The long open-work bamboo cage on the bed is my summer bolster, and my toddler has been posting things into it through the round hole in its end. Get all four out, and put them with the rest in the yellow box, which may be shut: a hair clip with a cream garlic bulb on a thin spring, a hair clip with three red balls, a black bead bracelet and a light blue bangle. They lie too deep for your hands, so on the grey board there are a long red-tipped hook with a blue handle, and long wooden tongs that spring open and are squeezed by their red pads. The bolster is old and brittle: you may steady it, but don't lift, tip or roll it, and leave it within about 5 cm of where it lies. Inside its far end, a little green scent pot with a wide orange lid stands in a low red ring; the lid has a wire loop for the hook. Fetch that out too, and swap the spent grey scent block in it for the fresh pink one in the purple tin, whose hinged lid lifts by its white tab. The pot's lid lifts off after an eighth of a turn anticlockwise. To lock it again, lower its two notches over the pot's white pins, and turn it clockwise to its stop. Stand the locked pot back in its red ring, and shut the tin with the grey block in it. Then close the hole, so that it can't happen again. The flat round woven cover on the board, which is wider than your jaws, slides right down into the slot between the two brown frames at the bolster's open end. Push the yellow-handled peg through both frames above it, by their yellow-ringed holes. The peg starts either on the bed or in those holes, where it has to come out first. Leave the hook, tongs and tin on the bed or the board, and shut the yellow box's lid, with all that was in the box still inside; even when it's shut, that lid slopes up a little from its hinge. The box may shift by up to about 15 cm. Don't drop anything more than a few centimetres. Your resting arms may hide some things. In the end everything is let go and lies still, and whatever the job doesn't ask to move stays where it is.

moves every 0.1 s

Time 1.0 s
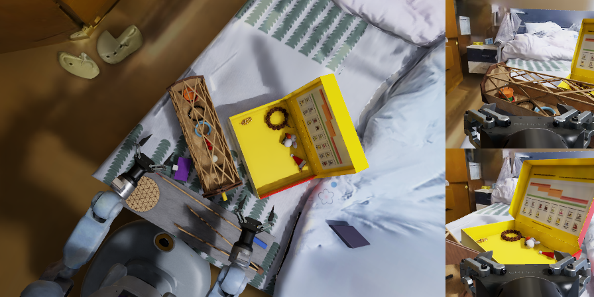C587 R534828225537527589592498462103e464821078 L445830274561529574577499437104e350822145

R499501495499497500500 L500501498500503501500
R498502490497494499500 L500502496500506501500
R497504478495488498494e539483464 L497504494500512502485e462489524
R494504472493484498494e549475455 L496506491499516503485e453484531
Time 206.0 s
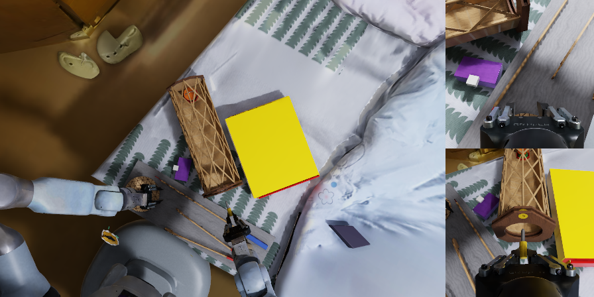C587 R504822211482583553594499534013e546707101 L437852224540592499497501400039e353713238

L499507500
L500507500
L499507500
L500505500
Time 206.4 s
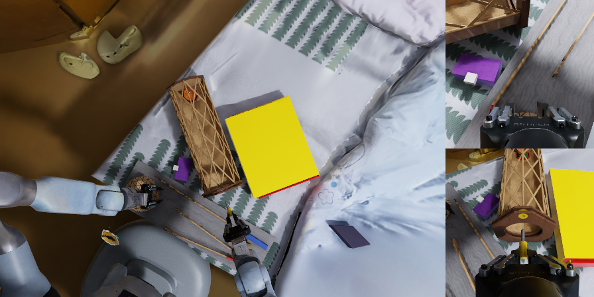C587 R504822211482583553594499534013e546707101 L437855224540592499497501400039e354714239

L500505500
L500505500
L500504500
L500504500
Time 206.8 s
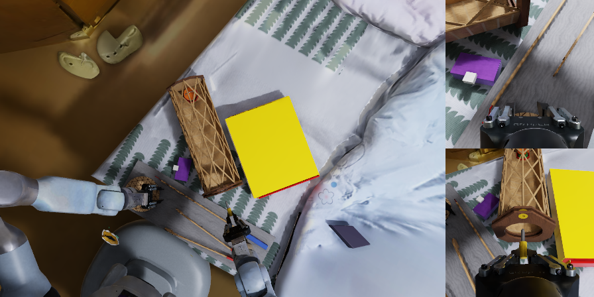C587 R504822211482583553594499534013e546707101 L437856224540592499497501400039e355715240

L500500500
L500500500
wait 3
L496500500
L493500501
L485500501
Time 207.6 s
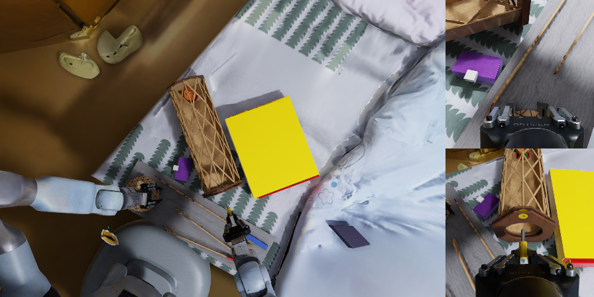C587 R504822211482583553594499534013e546707101 L436856224540592500497501400039e354715239

L480500500
L475500499
L474500499
L473500499
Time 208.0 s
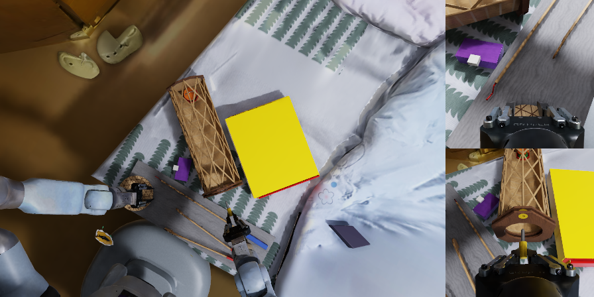C587 R504822211482583553594499534013e546707101 L426856224540592500496501400039e345713236

L474499499e471500488
L484485498e470494485
L495472498498499499500
L498474499494496496500
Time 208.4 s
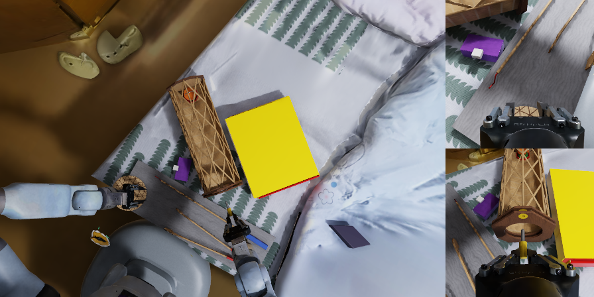C587 R504822211482583553594499534013e546707101 L421850224541591498498498400039e334711230

L491485501491492494500
L485495502488490493500
L482498502487489493500
L480501504486488493500
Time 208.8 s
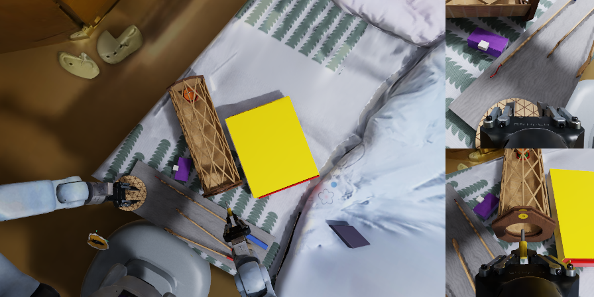C587 R504822211482583553594499534013e546707101 L415847223550586488510480402039e321714222

L481501503486487492500e462523474
L481502505486487492500e462527472
L482501503485488492500
L481501504486488492496
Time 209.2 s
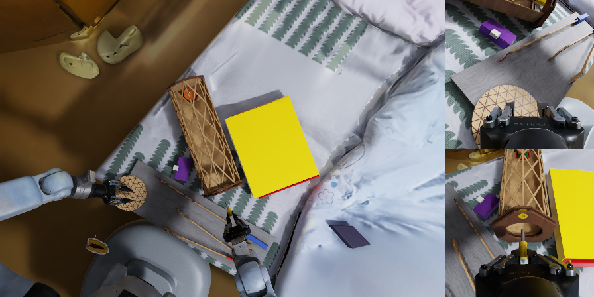C587 R504822211482583553594499534013e546707101 L408847222562575480522458412039e308722213

L480501504486488492500
L480502503486488492500
L480502504486488493500
L480502502485488493500e502501504
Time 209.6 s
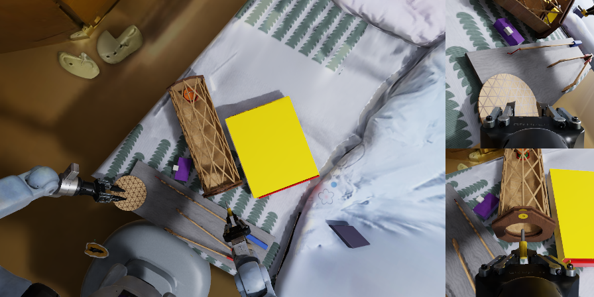C587 R504822211482583553594499534013e546707101 L402847222575562477529438427037e304727209

L480502503486488492500e505502507
L477506500485489494500
L478505500485489493500
L480503501485488492500e494517495
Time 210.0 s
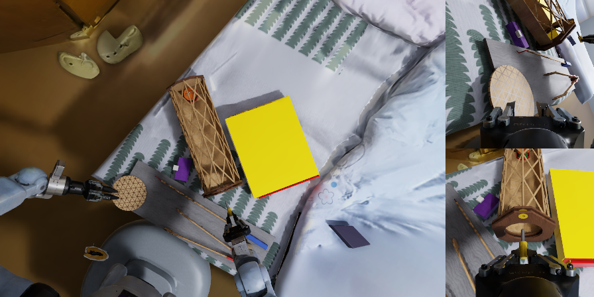C587 R504822211482583553594499534013e546707101 L395846222585548478531421448037e302731207

L480503502486488493500e493518492
L478505500486489494495
L480503501485488492495
L480501503485487491495e522501532
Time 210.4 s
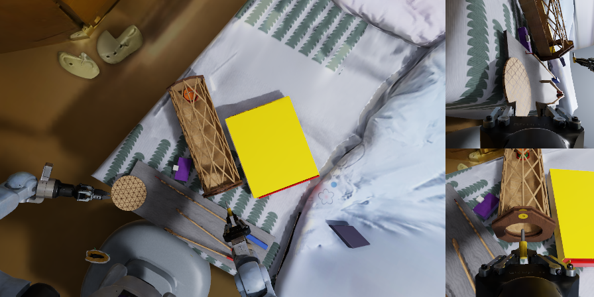C587 R504822211482583553594499534013e546707101 L387847221592535483529409472034e295743196

L484499507487487491500e544485567
L482502504487490493500e552479582
L483503501486489493500e556485586
L489508501491492495500e564482600
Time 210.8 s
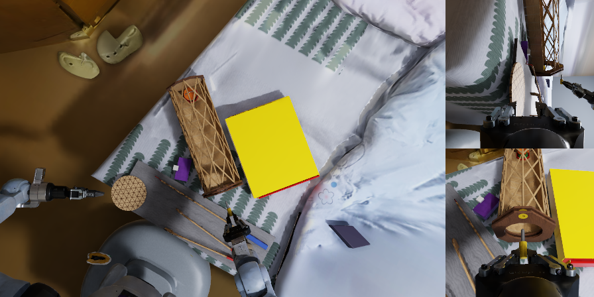C587 R504822211482583553594499534013e546707101 L381847223597522492522403493033e293751189

L495511500495495497500e570479611
L500510502497497498500e574475620
L500506502498498498500e575467628
L502505502e575463634
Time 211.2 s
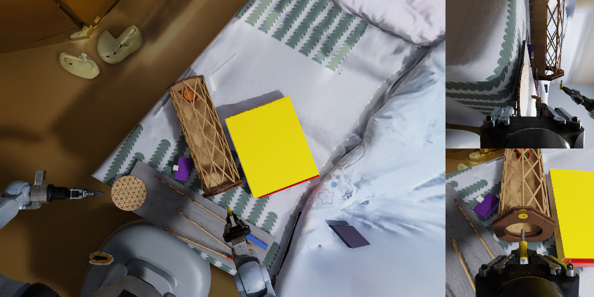C587 R504822211482583553594499534013e546707101 L381850223598520495520402498033e293758184

L503506500e576460637
L503507500e577458641
L503507500e577457643
L502505500e575453644
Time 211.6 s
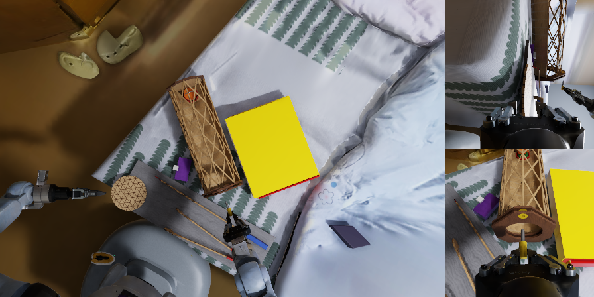C587 R504822211482583553594499534013e546707101 L382853223598519495519402499033e293762182

L501502500e575449647
Le574446648
Le574446648
Le574446648
L505501499
L510502499
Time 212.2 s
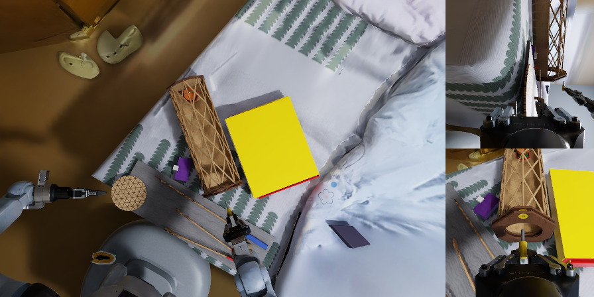C587 R504822211482583553594499534013e546707101 L383854223598520495519402498033e293764180

L516503499
L519503499e502522478
L517502500e503524476
L514499504
